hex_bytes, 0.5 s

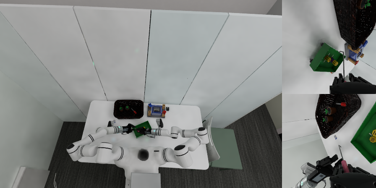R -11 1286 378, -88 43 20, 34 87 -36, 14. L -49 1294 401, 73 63 28, 27 -63 73, 17. Camera 1462, 1 86 50, 100 -1 0

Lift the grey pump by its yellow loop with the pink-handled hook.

800800800800800800FFF8087F570B800800800B60
